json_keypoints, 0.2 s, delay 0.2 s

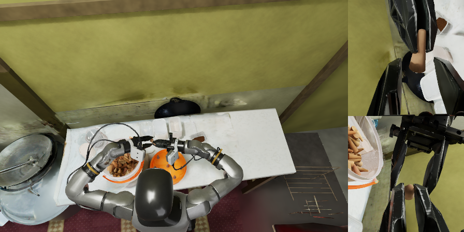R 258 30 306, 19 97 -12, 34 5 94, 9. L 270 52 303, 41 -82 -40, -55 13 -83, 30. Camera -88 -49 1114, 52 -1 -86, -1 -100 0
{"right": {"points": [235.6, -86.8, 321.1, 253.4, 29.4, 292.8, 263.2, 30.9, 319.7]}, "left": {"points": [221.0, 149.9, 351.1, 256.6, 54.7, 282.6, 284.0, 48.4, 323.7]}}

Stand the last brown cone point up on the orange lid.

{"right": {"points": [235.6, -87.0, 321.1, 254.0, 29.2, 294.6, 262.5, 30.5, 318.0]}, "left": {"points": [219.6, 168.3, 356.0, 254.8, 72.9, 287.2, 282.9, 66.7, 329.1]}}
